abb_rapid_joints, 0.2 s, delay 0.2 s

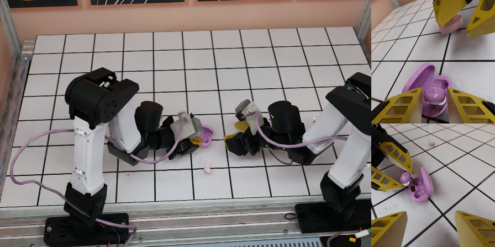R joints 37 85 9 50 -12 -6, 241 -77 71, 57 70 -42, 77 -63 0, 54. L joints -37 106 21 59 26 34, 255 22 50, 38 -84 -39, -90 -25 -35, 21. Camera -672 116 1124, 67 -5 -74, -7 -100 0
T_ROB_R: MoveAbsJ [37.0,84.9,9.5,50.5,-11.9,-5.6], vmax, fine, tool0;
T_ROB_R: g_MoveTo 54.0;
T_ROB_L: MoveAbsJ [-37.3,105.7,20.8,59.3,26.2,34.3], vmax, fine, tool0;
T_ROB_L: g_MoveTo 21.2;

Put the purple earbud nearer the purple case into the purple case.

T_ROB_R: g_MoveTo 53.7;
T_ROB_L: MoveAbsJ [-38.7,106.8,22.7,58.2,25.5,34.6], vmax, fine, tool0;
T_ROB_L: g_MoveTo 16.4;
